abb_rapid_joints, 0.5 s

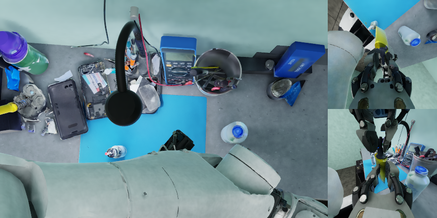R joints 64 35 -116 -115 -75 -16 -41, 222 -85 161, 47 86 17, 88 -48 -1, 14. L joints -51 -100 29 -106 168 29 42, 224 -71 210, -1 2 -100, 78 -63 -2, 15. Camera 290 1 890, 11 6 -99, 1 -100 -6
T_ROB_R: MoveAbsJ [63.7,34.8,-116.1,-114.8,-75.3,-16.1,-41.5], vmax, fine, tool0;
T_ROB_R: g_MoveTo 14.4;
T_ROB_L: MoveAbsJ [-50.5,-99.9,28.9,-105.9,167.8,29.5,41.9], vmax, fine, tool0;
T_ROB_L: g_MoveTo 14.7;

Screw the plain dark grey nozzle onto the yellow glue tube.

T_ROB_R: MoveAbsJ [64.0,35.0,-116.3,-114.4,-75.6,-16.4,-41.4], vmax, fine, tool0;
T_ROB_R: g_MoveTo 63.3;
T_ROB_L: MoveAbsJ [-49.5,-97.9,29.1,-106.5,169.6,29.0,39.2], vmax, fine, tool0;
T_ROB_L: g_MoveTo 10.0;
